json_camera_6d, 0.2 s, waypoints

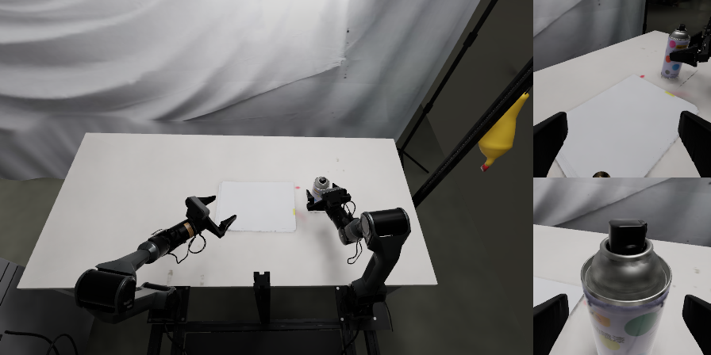R 207 48 1093, -25 -58 77, 96 -22 15, 99. L -149 104 969, 66 -39 64, 72 58 -38, 99. Camera 1039, -1 -54 -84
{"right": {"position": [0.207, 0.048, 1.093], "rotation": [-0.088, -0.783, -0.615, 0.963, -0.224, 0.147], "gripper": 0.099}, "left": {"position": [-0.149, 0.104, 0.969], "rotation": [0.224, -0.714, -0.663, 0.719, 0.581, -0.383], "gripper": 0.099}}

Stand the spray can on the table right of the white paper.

{"right": {"position": [0.208, 0.047, 1.090], "rotation": [-0.087, -0.780, -0.619, 0.964, -0.224, 0.146], "gripper": 0.100}, "left": {"position": [-0.149, 0.104, 0.969], "rotation": [0.224, -0.714, -0.663, 0.718, 0.581, -0.383], "gripper": 0.100}}
